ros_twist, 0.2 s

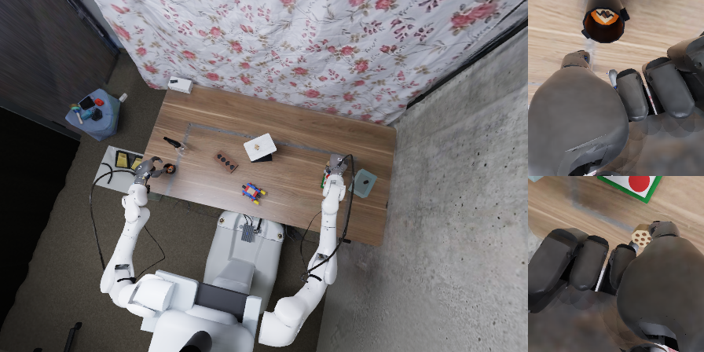R 694 -351 121, 7 -3 -100, -93 35 -7, 23, tips -26 -154 233, -25 -186 233, 0 -139 141, 17 -145 132, 34 -150 121. L 464 524 114, 26 -23 -94, 59 81 -3, 36, tips -43 146 235, -42 192 234, -8 139 139, 10 147 132, 30 150 125. Camera 310 -83 1305, 19 5 -98, 25 -97 0

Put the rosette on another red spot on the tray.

right_twist: {linear: {x: 0.001, y: -0.110, z: -0.108}, angular: {x: -0.02, y: 0.01, z: -0.31}}
right_gripper: {position: 0.000}
right_thumb: {thumb_x: 0.000, thumb_y: 0.000, thumb_z: 0.000}
right_index: {index_x: 0.000, index_y: 0.000, index_z: 0.000}
right_middle: {middle_x: 0.000, middle_y: 0.000, middle_z: 0.000}
right_ring: {ring_x: 0.000, ring_y: 0.000, ring_z: 0.000}
right_little: {little_x: 0.000, little_y: 0.000, little_z: 0.000}
left_twist: {linear: {x: 0.000, y: 0.000, z: 0.000}, angular: {x: 0.00, y: 0.00, z: 0.00}}
left_gripper: {position: 0.039}
left_thumb: {thumb_x: 0.000, thumb_y: 0.000, thumb_z: 0.000}
left_index: {index_x: 0.000, index_y: 0.000, index_z: 0.000}
left_middle: {middle_x: 0.000, middle_y: 0.000, middle_z: 0.000}
left_ring: {ring_x: 0.000, ring_y: 0.000, ring_z: 0.000}
left_little: {little_x: 0.000, little_y: 0.000, little_z: 0.000}
